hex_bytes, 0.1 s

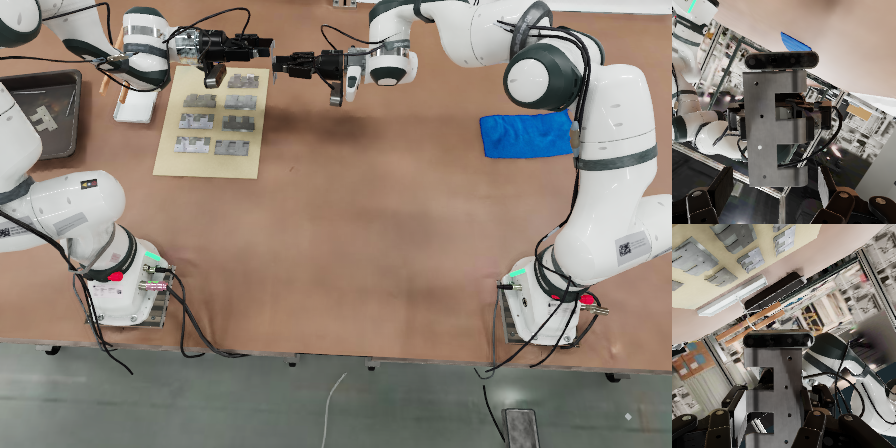R -139 852 794, -100 0 3, -3 -49 -87, 51. L -153 816 812, 100 -1 -2, 2 47 88, 76. Camera 1067, 2 93 37, 100 -2 0

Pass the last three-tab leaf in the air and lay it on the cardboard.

800800800800800800A488007FD7FB800800800267
